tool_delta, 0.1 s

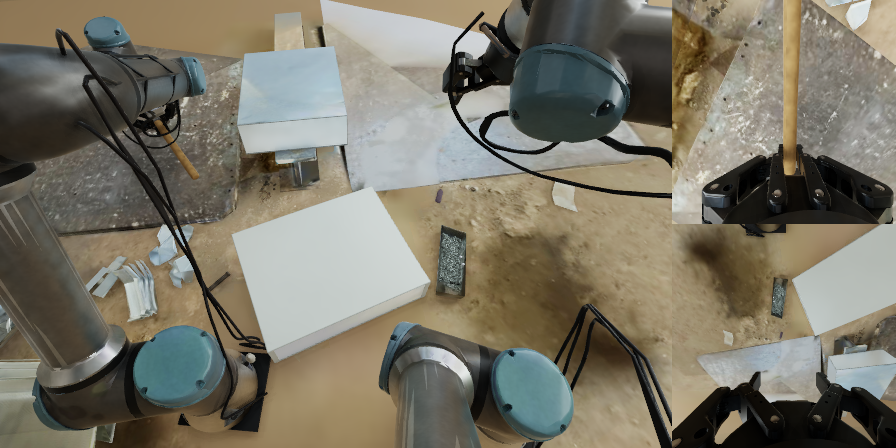R 221 333 468, 6 87 48, -100 1 10, 87. L -518 630 793, -13 97 22, -80 3 -60, 22. Camera 766, -3 81 58, 100 3 0

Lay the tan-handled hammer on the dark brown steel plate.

L507508526499500498478
